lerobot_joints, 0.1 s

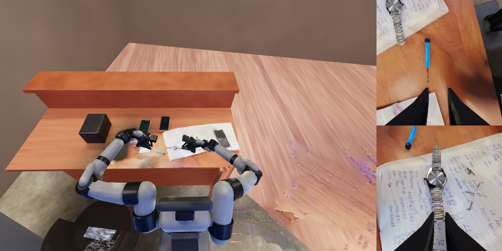R joints -45 44 -55 -100 31 16 -41, 476 8 25, 11 78 -61, 99 -11 3, 12. L joints -45 71 -38 -108 12 4 -83, 435 226 100, -11 -41 -91, -97 25 0, 21. Camera -121 0 1042, 62 -2 -79, -2 -100 2
{"right_j1.pos": -44.6, "right_j2.pos": 43.6, "right_j3.pos": -55.4, "right_j4.pos": -99.7, "right_j5.pos": 31.2, "right_j6.pos": 15.9, "right_j7.pos": -41.1, "right_grip.pos": 13, "left_j1.pos": -45.3, "left_j2.pos": 70.8, "left_j3.pos": -37.5, "left_j4.pos": -108.0, "left_j5.pos": 12.0, "left_j6.pos": 4.2, "left_j7.pos": -82.9, "left_grip.pos": 24}

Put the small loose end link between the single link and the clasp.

{"right_j1.pos": -46.1, "right_j2.pos": 45.1, "right_j3.pos": -55.1, "right_j4.pos": -101.7, "right_j5.pos": 33.0, "right_j6.pos": 17.1, "right_j7.pos": -41.2, "right_grip.pos": 8, "left_j1.pos": -45.3, "left_j2.pos": 70.8, "left_j3.pos": -37.5, "left_j4.pos": -108.0, "left_j5.pos": 12.0, "left_j6.pos": 4.2, "left_j7.pos": -82.9, "left_grip.pos": 24}
